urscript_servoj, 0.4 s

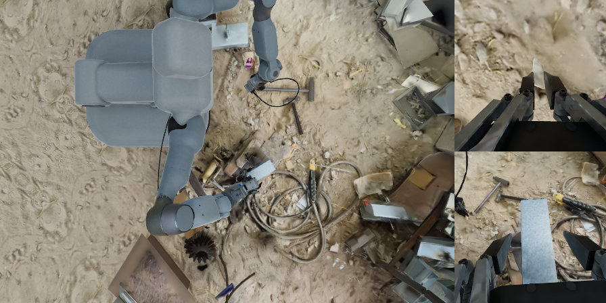R joints -50 -37 -45 122 76 20 -16, 267 -419 383, 56 32 -77, 50 -87 0, 75. L joints 5 -68 85 -80 8 7 48, 275 17 46, -19 -14 -97, -55 83 -1, 14. Camera 162 -244 2022, -2 -4 -100, 100 -2 -2
servoj([-0.8642, -0.6442, -0.7908, 2.1325, 1.3230, 0.3502, -0.2866]) # right
rq_move(67) # right
servoj([0.0882, -1.1892, 1.4887, -1.4024, 0.1315, 0.1268, 0.8339]) # left
rq_move(220) # left

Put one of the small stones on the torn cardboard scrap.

rq_move(65) # right
servoj([0.2178, -0.8437, 1.3433, -1.6297, 0.0287, 0.3419, 0.6172]) # left
rq_move(255) # left
